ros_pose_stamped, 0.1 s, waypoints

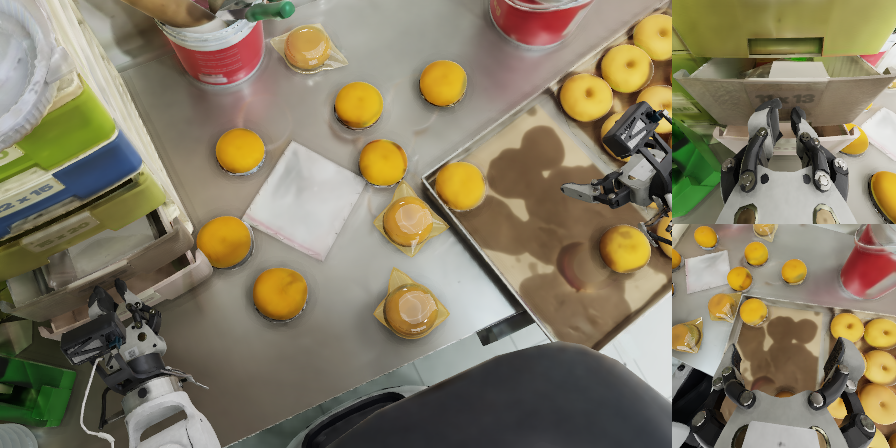R 359 -455 167, 75 30 -59, 37 -93 0, 120. L 466 241 155, 99 5 -11, 5 -100 0, 12. Camera 197 23 1001, 26 -12 -96, -42 -91 0
right_pose: {position: {x: 0.3585, y: -0.4551, z: 0.1669}, orientation: {x: -0.876, y: -0.170, z: -0.444, w: 0.086}}
right_gripper: {position: 0.1202}
left_pose: {position: {x: 0.4663, y: 0.2408, z: 0.1553}, orientation: {x: -0.745, y: -0.018, z: -0.667, w: 0.014}}
left_gripper: {position: 0.0122}

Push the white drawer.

left_pose: {position: {x: 0.4952, y: 0.2431, z: 0.1576}, orientation: {x: -0.743, y: -0.017, z: -0.669, w: 0.015}}
left_gripper: {position: 0.0123}
